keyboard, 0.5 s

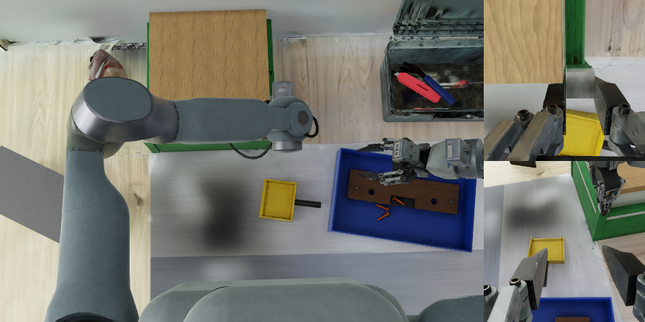R 258 1038 187, -77 64 9, 11 0 99, 51. L 84 1189 286, -1 99 14, 100 1 3, 22. Camera 1330, 0 98 18, 100 0 0

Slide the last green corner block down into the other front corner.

L> w1 z14
